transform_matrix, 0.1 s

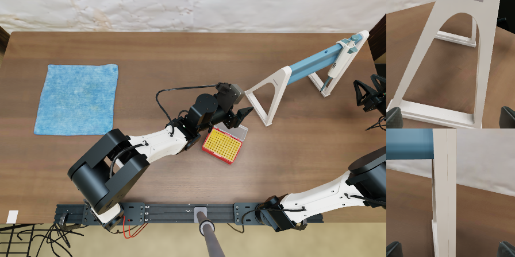R 409 -566 189, 93 29 -21, 30 -95 4, 61. L 342 -171 168, 47 -86 -23, -83 -51 23, 64. Camera 61 -5 788, 30 -1 -95, 0 -100 1
right matrix: 0.193 0.305 0.933 0.409 0.100 -0.952 0.290 -0.566 0.976 0.037 -0.215 0.189; gripper: 0.061
left matrix: 0.311 -0.829 0.465 0.342 -0.084 -0.512 -0.855 -0.171 0.947 0.227 -0.229 0.168; gripper: 0.064

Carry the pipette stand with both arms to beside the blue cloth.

right matrix: 0.207 0.380 0.901 0.409 0.069 -0.925 0.374 -0.567 0.976 -0.015 -0.217 0.179; gripper: 0.060
left matrix: 0.327 -0.849 0.415 0.337 -0.088 -0.465 -0.881 -0.194 0.941 0.251 -0.226 0.169; gripper: 0.059
